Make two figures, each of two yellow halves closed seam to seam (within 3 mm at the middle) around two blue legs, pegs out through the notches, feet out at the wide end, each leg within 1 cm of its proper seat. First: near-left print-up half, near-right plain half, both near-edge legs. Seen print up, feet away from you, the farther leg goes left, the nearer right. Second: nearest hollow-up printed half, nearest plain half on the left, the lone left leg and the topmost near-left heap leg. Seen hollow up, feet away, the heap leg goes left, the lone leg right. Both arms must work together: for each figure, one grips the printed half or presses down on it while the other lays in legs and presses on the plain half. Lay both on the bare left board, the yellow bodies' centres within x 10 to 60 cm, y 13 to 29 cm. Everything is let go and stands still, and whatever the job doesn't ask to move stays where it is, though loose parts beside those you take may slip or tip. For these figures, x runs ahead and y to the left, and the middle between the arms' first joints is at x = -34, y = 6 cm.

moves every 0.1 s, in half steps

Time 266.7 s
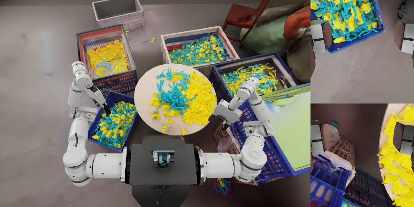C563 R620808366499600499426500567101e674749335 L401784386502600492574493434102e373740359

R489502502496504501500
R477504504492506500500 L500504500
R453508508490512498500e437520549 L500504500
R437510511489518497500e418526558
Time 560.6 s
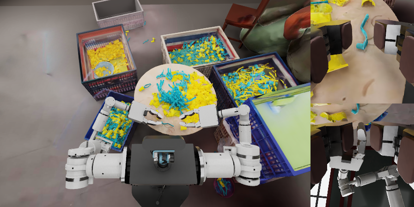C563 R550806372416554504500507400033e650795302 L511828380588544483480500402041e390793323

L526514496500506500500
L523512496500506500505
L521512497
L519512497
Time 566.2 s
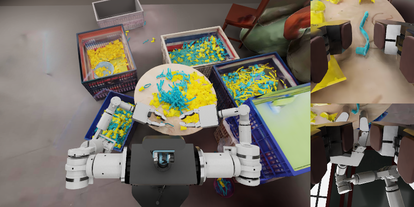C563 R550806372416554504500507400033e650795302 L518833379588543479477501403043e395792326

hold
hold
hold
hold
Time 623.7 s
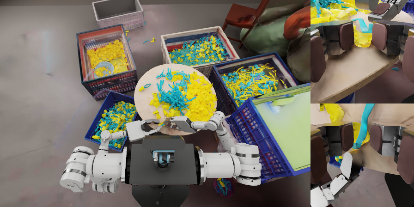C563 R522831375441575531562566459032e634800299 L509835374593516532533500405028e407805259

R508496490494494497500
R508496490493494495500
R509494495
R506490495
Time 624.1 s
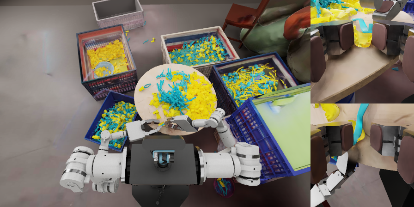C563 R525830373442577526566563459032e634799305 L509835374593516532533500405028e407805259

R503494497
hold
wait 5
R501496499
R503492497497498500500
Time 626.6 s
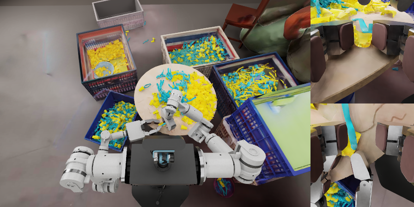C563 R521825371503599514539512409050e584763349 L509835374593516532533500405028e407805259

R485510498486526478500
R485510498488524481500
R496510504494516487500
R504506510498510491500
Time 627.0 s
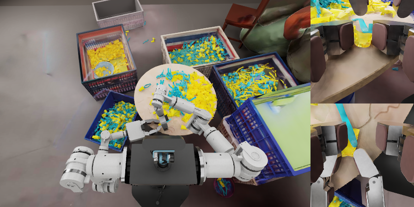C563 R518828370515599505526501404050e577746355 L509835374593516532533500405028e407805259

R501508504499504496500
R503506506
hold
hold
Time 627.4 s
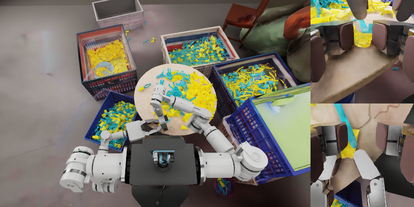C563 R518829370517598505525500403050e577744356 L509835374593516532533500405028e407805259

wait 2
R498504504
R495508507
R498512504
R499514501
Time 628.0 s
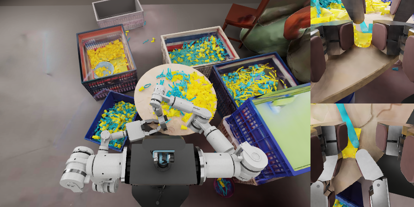C563 R518830371516599505525500403050e577744356 L509835374593516532533500405028e407805259

R499510499
R500508494
R502504493
R503502492
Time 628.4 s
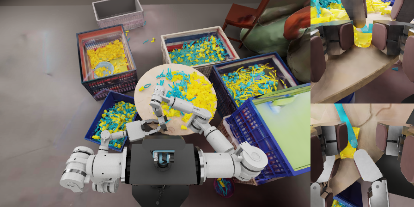C563 R518832370517599504525500403050e577744356 L509835374593516532533500405028e407805259

R503498492
R505496493
R505496493
R505496490e498516491
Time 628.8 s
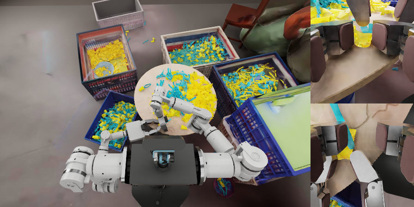C563 R519831369517598505525501403050e577745356 L509835374593516532533500405028e407805259

R505496490e496520490
R503498489
R503498489
R506498492
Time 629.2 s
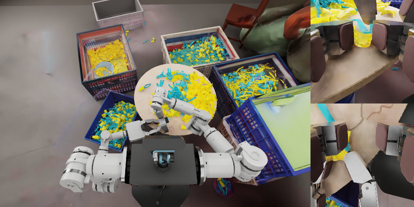C563 R520830367517598505525500403050e577748355 L509835374593516532533500405028e407805259

R506498492
R505498493
R502496496e495510494
R501494499e495506494
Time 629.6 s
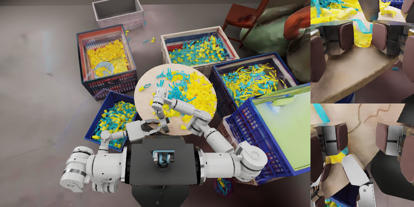C563 R521830366517598505524501403050e578749354 L509835374593516532533500405028e407805259

R500496497
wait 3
R500496500
R501494501
R506488503
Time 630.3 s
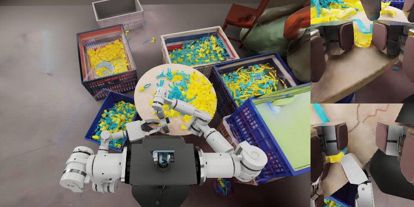C563 R521829366517598504524500403050e578750354 L509835374593516532533500405028e407805259

R507484505497498503500
R507486510494494514500
R508488515489492521500e560532510
R510492518486490526500e576542507
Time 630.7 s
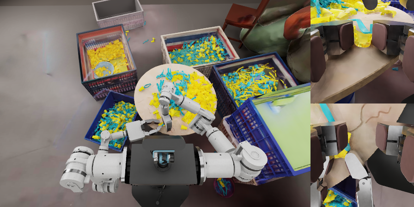C563 R522825368506600499530498405050e587752356 L509835374593516532533500405028e407805259

R508494517484488533500
R510496520483488535492
R510496520483488535492
R510498520483488535500
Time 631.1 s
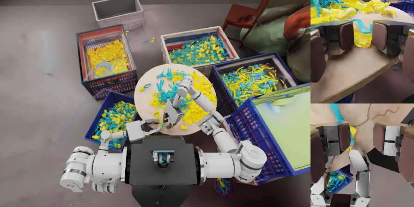C563 R523824371481597487542496409042e605760356 L509835374593516532533500405028e407805259

R509500522481488533500
R507506523481488533500
R504510523483488535500e535530482
R503514524481488533500e522522486
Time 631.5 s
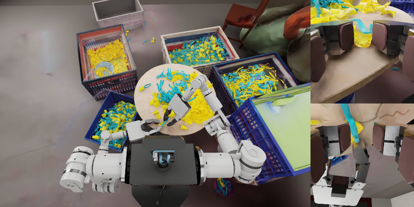C563 R524825376460587471553497415042e615765354 L509835374593516532533500405028e407805259

R499514523481488533500
R500514524484488530500
R502514520486490526500
R501512513489494518500
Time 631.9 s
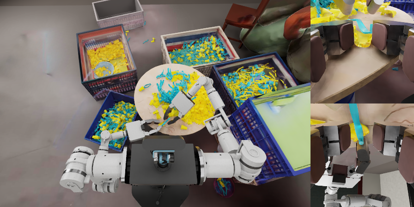C563 R524829380446573458561499421042e617765354 L509835374593516532533500405028e407805259

R498512507492498510500
R498508504
R499506501
hold
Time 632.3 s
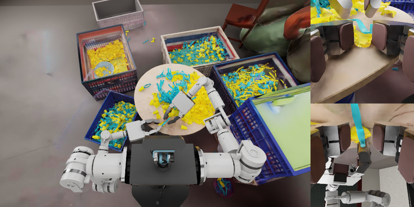C563 R524830381444571456561499421042e616764355 L509835374593516532533500405028e407805259

hold
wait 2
R500502500500500500494
R500504500500500500494
R500504500
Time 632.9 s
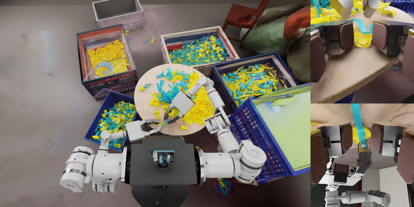C563 R524830381444571456561500421036e616764355 L509835374593516532533500405028e407805259

R499504499
R497504500
R497506500
R499504499
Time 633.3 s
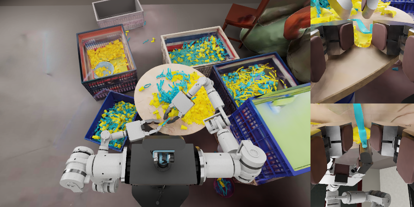C563 R523831381444570457561500421036e616764355 L509835374593516532533500405028e407805259

R500504500
R499504501
R497504500
R497504500
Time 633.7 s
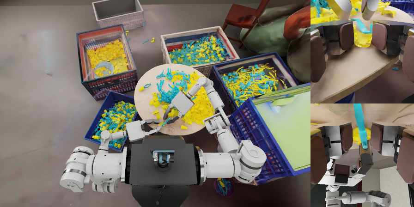C563 R523831381444570457561500421036e615764355 L509835374593516532533500405028e407805259

R500504500
R500504500
R500506500
R500506500
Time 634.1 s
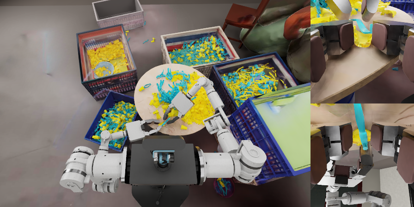C563 R523832382444570457561500421036e615764354 L509835374593516532533500405028e407805259

R500506500
R500506500
hold
hold
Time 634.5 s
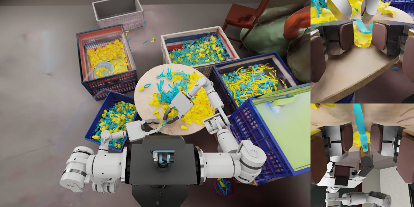C563 R523833382444570457561500421036e615764354 L509835374593516532533500405028e407805259

hold
hold
hold
hold
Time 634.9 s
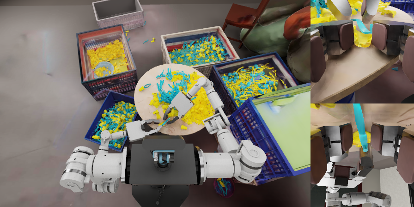C563 R523833382444570457561500421036e615765354 L509835374593516532533500405028e407805259

R499500499501500499489
R500500497501500499491
hold
R500500497
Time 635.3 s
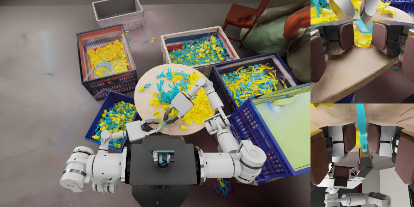C563 R523833381444571457561500421025e615765354 L509835374593516532533500405028e407805259

hold
hold
hold
hold
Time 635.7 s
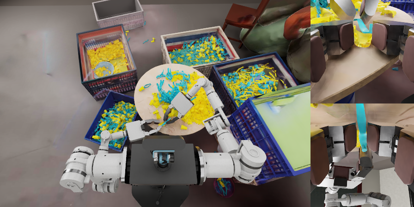C563 R522833381444571457561500421025e615765354 L509835374593516532533500405028e407805259

hold
hold
hold
hold
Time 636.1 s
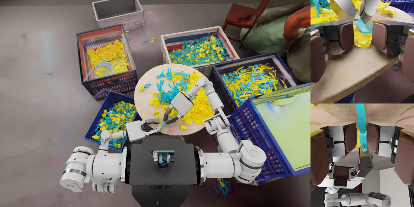C563 R522833381444571457561500421025e615765354 L509835374593516532533500405028e407805259

hold
hold
hold
hold
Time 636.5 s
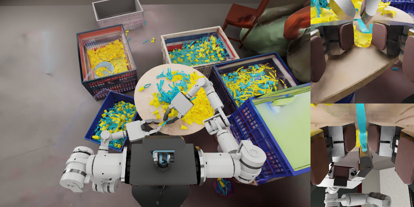C563 R522833381444571457561500421027e615765354 L509835374593516532533500405028e407805259

hold
hold
hold
hold
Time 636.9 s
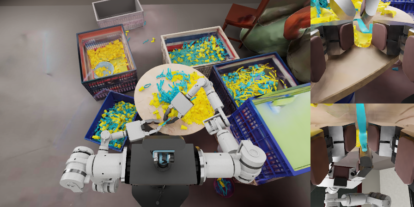C563 R522833381444571457561500421025e615765354 L509835374593516532533500405028e407805259

hold
hold
hold
hold
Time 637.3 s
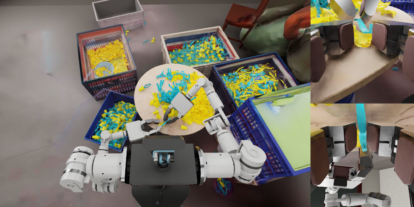C563 R522833381444571457561500421024e615765354 L509835374593516532533500405028e407805259

hold
hold
hold
hold
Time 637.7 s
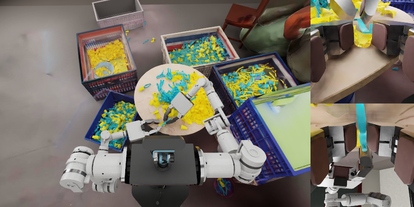C563 R522833381444571457561500421026e615765354 L509835374593516532533500405028e407805259

hold
hold
hold
hold
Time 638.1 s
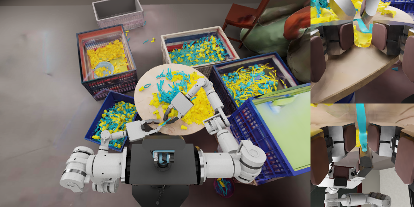C563 R522833381444571457561500421027e615765354 L509835374593516532533500405028e407805259

hold
hold
hold
hold
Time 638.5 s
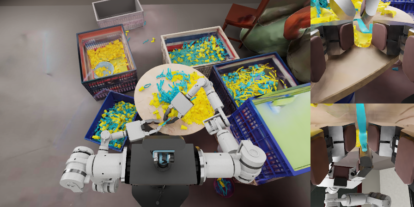C563 R522833381444571457561500421026e615765354 L509835374593516532533500405028e407805259

hold
hold
hold
hold
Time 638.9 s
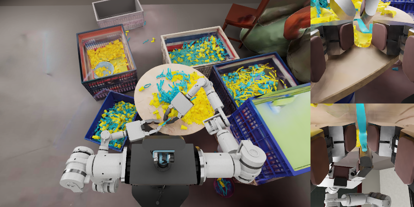C563 R522833381444571457561500421026e615765354 L509835374593516532533500405028e407805259

hold
hold
hold
hold
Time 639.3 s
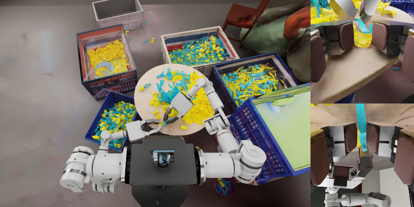C563 R522833381444571457561500421025e615765354 L509835374593516532533500405028e407805259

hold
hold
hold
hold
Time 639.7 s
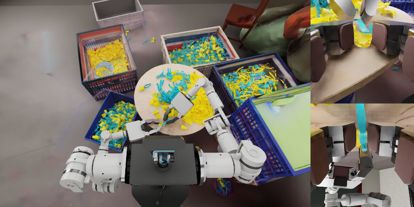C563 R522833381444571457561500421027e615765354 L509835374593516532533500405028e407805259

hold
hold
hold
hold
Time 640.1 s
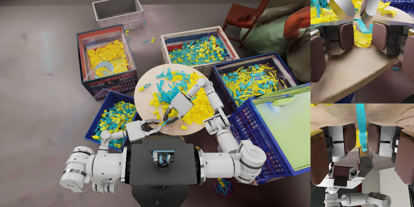C563 R522833381444571457561500421026e615765354 L509835374593516532533500405028e407805259

hold
hold
hold
hold
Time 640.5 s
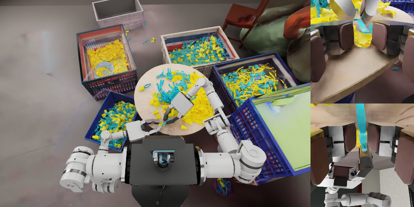C563 R522833381444571457561500421025e615765354 L509835374593516532533500405028e407805259

hold
hold
hold
hold
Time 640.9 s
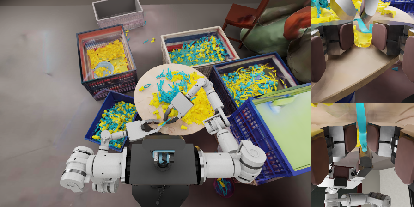C563 R522833381444571457561500421025e615765354 L509835374593516532533500405028e407805259

hold
hold
hold
hold
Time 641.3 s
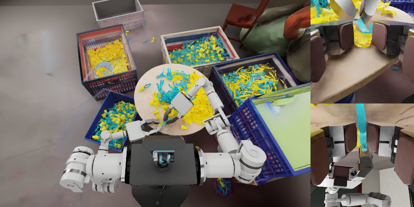C563 R522833381444571457561500421026e615765354 L509835374593516532533500405028e407805259

hold
hold
hold
hold
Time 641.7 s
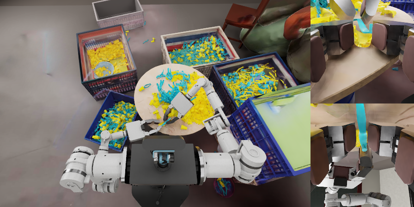C563 R522833381444571457561500421027e615765354 L509835374593516532533500405028e407805259

R500500500500500500491
R500500500499500501491
hold
hold
